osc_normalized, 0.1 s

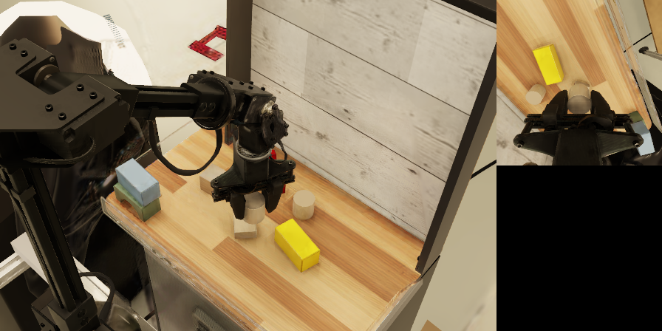R 255 16 88, 0 -1 -100, -87 49 0, 28. Camera -99 -299 677, 50 45 -74, 67 -74 0

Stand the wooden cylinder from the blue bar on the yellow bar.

[0.023, -0.061, -0.015, 0.000, 0.000, 0.000, 1.00]
